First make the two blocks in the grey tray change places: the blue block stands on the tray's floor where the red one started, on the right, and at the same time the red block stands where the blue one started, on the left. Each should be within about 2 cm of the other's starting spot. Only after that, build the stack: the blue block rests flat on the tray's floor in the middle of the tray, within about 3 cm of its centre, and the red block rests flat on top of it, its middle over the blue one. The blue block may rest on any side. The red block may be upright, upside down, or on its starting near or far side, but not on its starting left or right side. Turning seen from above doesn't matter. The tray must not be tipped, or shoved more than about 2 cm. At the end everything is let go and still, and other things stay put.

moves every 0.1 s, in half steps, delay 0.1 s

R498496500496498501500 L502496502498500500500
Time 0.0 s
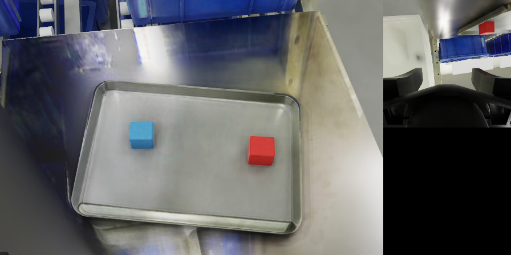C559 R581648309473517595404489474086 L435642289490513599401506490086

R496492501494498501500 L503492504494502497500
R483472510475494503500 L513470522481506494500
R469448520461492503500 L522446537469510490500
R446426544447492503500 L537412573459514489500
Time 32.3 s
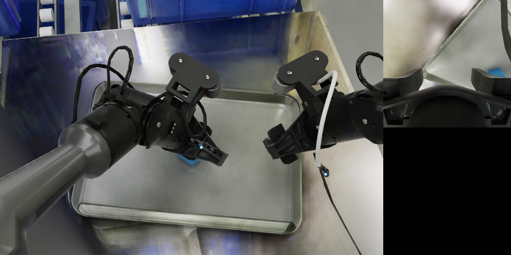C559 R543662345476588540415501447085 L503664347528586543419498558034

L500510500
L500508500
L500508500
L500508500
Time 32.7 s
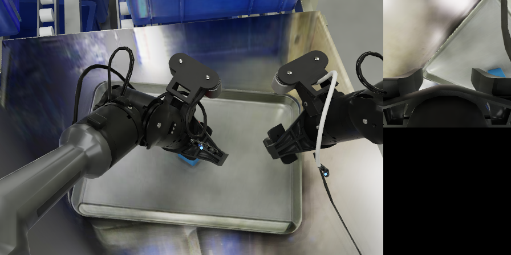C559 R543662345476588540415501447085 L503664347528586543418498558034

L500506500
hold
hold
hold
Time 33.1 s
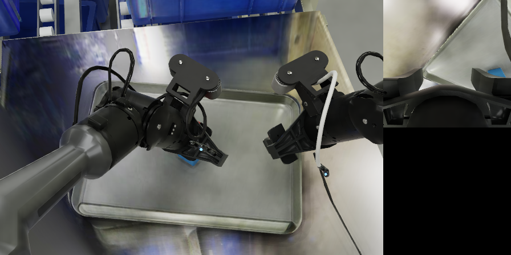C559 R543662345476588540415501447085 L503664347528585544418498558034

L500500498500498500531
L500496498500498500531
L498472498500500500525
L496446498500500500506
L481422477500500500522
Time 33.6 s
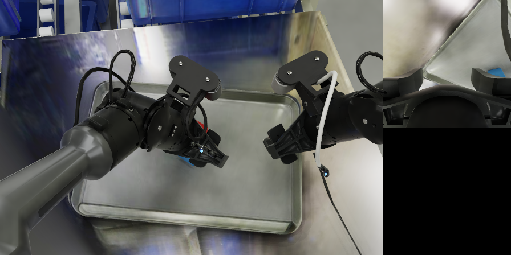C559 R543662345476588540415501447085 L503664346528586542418498557063

L467404462504500499522
L453422444504500501511
L442456432
L447484443
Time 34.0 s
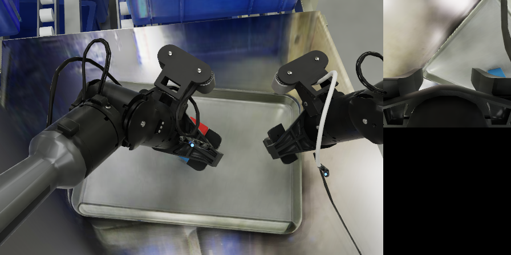C559 R543662345476588540415501447085 L499651338529585544418499558085

L459494457
L476496479
L489494495
L494496501
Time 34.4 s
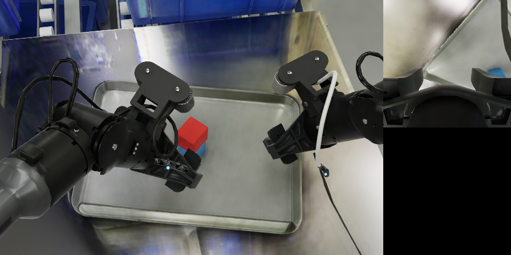C559 R543662345476588540415501447085 L494651333528586543418498558085

L496496503
L496496503
L496496503
L496496501
L498498502
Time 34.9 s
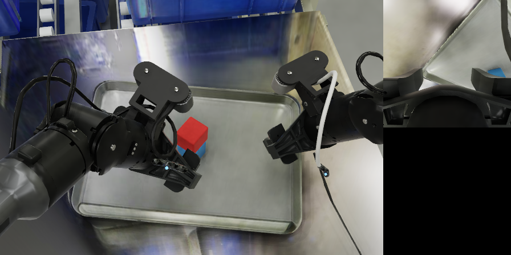C559 R543662345476588540415501447085 L493651333528586543418498558085

hold
hold
hold
hold
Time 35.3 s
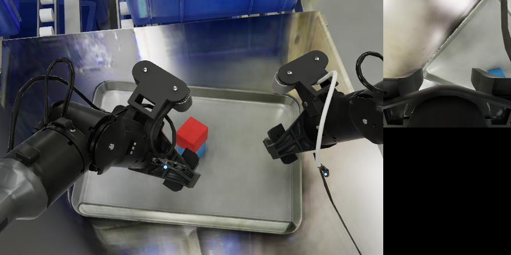C559 R543662345476588540415501447085 L493651333528585544418498558085

hold
hold
hold
hold
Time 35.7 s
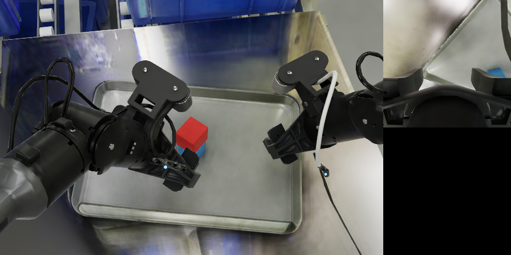C559 R543662345476588540415501447085 L493651333528585544418498558085

hold
hold
hold
hold
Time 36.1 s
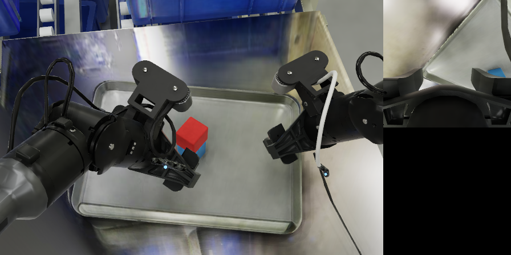C559 R543662345476588540415501447085 L493651333528585544418498558085

done
